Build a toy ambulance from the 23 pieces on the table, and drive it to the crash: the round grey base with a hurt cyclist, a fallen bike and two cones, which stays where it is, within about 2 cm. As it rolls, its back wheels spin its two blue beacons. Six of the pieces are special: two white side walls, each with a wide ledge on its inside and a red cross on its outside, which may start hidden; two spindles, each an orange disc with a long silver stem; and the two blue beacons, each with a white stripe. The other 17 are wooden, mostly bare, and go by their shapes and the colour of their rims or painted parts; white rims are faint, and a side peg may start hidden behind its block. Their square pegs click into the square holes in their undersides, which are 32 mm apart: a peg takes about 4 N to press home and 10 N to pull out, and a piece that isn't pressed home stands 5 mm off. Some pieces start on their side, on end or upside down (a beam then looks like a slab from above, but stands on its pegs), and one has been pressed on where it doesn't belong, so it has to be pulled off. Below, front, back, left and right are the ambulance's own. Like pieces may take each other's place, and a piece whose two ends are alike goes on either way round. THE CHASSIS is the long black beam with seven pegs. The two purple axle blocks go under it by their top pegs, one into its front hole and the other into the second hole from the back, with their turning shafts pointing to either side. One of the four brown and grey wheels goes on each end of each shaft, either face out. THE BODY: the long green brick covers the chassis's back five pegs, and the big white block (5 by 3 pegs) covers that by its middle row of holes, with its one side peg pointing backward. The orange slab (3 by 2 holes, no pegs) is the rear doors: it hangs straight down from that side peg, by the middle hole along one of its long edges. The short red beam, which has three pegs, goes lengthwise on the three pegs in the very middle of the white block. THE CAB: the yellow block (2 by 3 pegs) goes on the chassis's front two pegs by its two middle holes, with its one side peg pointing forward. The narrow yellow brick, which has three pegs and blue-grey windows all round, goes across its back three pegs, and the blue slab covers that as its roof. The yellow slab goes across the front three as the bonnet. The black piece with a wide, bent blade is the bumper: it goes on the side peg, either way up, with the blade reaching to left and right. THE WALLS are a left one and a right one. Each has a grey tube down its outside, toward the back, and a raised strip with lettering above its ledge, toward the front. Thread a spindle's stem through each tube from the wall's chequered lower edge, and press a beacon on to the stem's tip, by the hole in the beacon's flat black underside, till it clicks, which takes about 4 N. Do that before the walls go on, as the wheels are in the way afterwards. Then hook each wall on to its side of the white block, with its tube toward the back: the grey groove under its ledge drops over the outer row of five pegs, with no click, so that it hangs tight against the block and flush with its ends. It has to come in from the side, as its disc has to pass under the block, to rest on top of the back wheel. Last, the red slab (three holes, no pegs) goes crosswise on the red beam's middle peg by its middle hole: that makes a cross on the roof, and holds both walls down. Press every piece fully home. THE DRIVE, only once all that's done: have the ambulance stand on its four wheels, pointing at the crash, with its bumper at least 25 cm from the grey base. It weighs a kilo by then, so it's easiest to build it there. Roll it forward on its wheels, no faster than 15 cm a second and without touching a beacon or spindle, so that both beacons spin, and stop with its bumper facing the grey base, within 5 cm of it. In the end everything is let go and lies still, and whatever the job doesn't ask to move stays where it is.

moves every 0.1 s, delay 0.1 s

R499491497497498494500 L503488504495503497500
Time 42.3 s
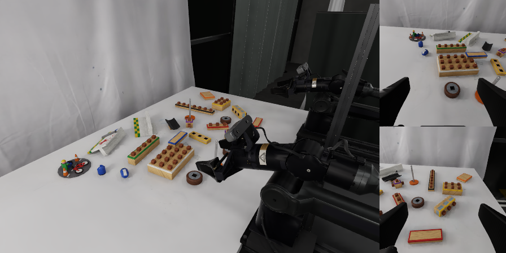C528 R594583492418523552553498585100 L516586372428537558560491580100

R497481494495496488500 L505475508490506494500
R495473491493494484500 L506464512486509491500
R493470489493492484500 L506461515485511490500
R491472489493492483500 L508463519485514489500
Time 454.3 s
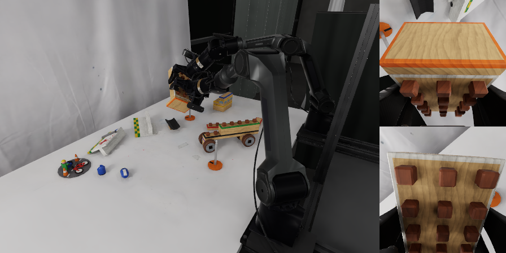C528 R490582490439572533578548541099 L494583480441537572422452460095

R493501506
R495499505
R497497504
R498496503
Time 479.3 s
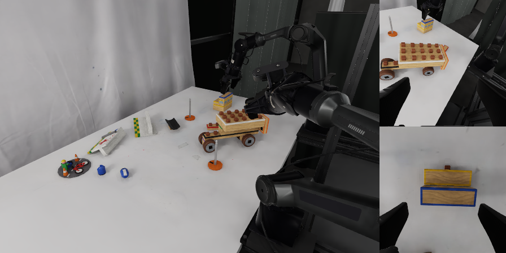C528 R551602531480597513558501582099 L561565402517548586596472497099

R501506507
R501504506
R501502506
R501502506
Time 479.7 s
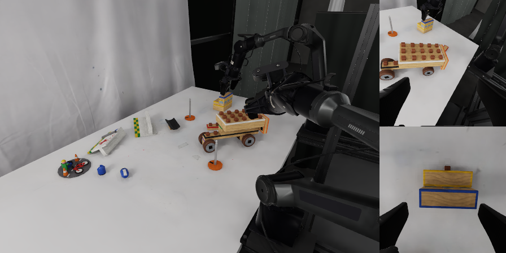C528 R550603532480597513558501582099 L561565402517548586596472497099

R501502506
R501502505
R501502503
hold
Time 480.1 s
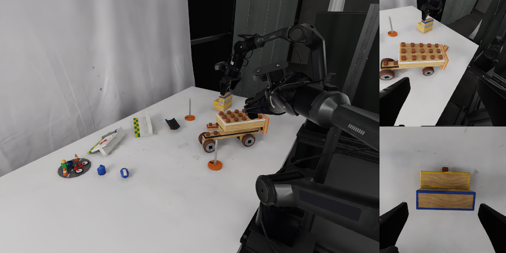C528 R551603533480597515558500582099 L561565402517548586596472497099

hold
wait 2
R500503501
R500506501
R500508502
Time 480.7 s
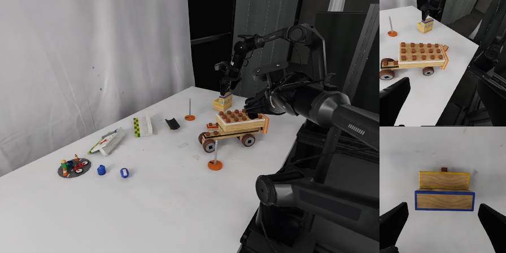C528 R551604533480597515558500581099 L561565402517548586596472497099

R500509502
R499507502
R499504501
hold
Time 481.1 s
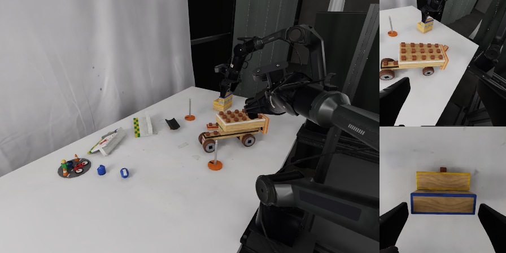C528 R551607534480597515558500581099 L561565402517548586596472497099

hold
hold
R499506500
R499513501
R498517501
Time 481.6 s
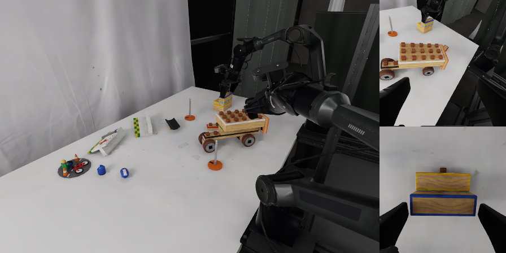C528 R551608534480597515558500581099 L561565402517548586596472497099

R497517500
R497513500
R497510500
R497509500
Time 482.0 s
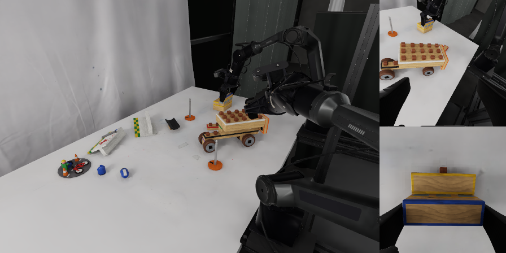C528 R550613535480597515559500581099 L561565402517548586596472497099

R497509500
R498509500
R498509500
R498506499
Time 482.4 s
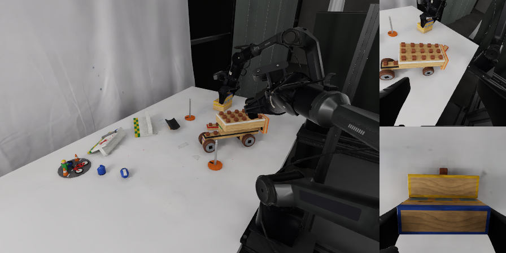C528 R550616535480597515559500581099 L561565402517548586596472497099

R499503499
hold
hold
hold
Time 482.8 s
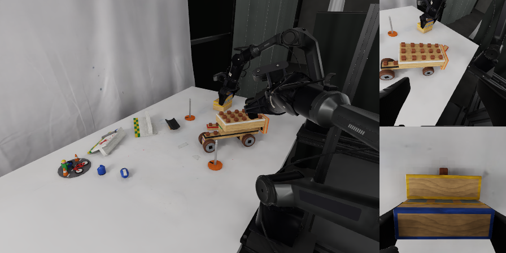C528 R550617535480597515558500581099 L561565402517548586596472497099

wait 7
R499499499500500501460
R499499499500500501460
R499499500500500501460
R499499500500500501460
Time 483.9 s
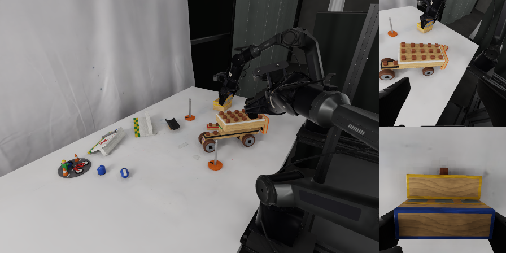C528 R550617535480597515558500581095 L561565402517548586596472497099

R500499500500500500460
hold
hold
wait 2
L487499508498495501463
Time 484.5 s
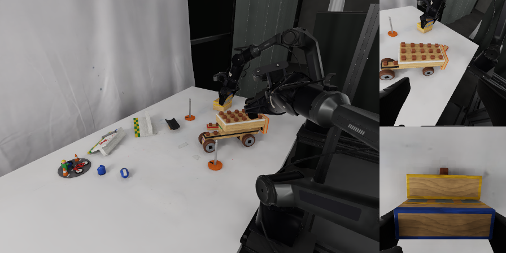C528 R550617535480597515558499582095 L561565402517548586596472497099

L474498516497490503463
L477497515498491503478
L472495518499490504500
L467494521498489505500
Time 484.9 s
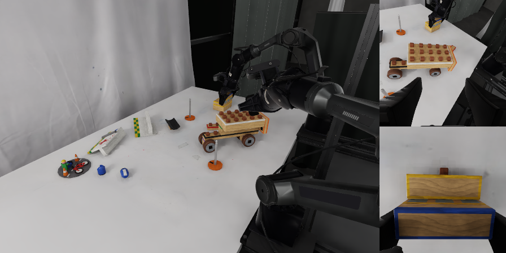C528 R550617535480597515558499582095 L556565406510551585596473504063

L463494525498488505500
R500491500 L460493527499487506500
R500481500 L460494527500488506500
R500473500 L459494528500488507500
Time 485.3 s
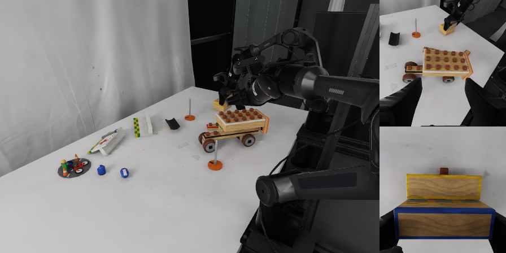C528 R550617535480597515558500582095 L545565413498555583596478517063

R498475502 L471494519500492505500
R490470495502497505490 L471494520501492505500
R485468486501494507490 L468496522501492506500
R481464479500492508490 L463494527502490507500
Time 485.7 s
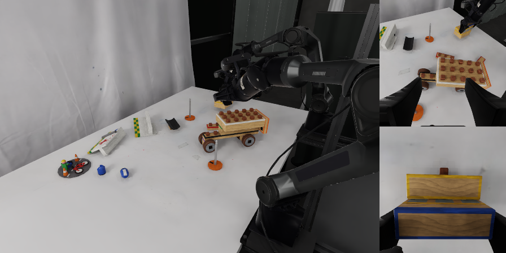C528 R550610533479597513557501582095 L535565421487557581595483527063

R485472483500493506490 L472494520501493506500
R483475479500492508490 L472495521501494506500
R481475474500490510490 L470496523502494506500
R479473468500488512490 L465497528502493506500
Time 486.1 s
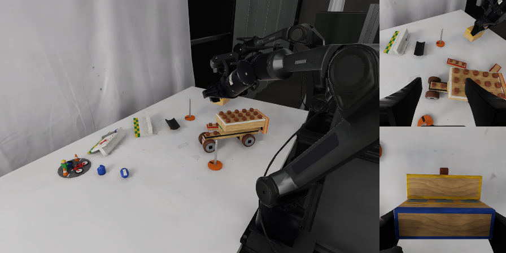C528 R546605526473596509551506586095 L527566427479558579593488534063

R483480476501491510490 L474496521503494505500
R483480475501491510490 L474496521503495505500
R483478472501490511490 L471498524503495506500
R481474467500489513490 L466500530503495506500
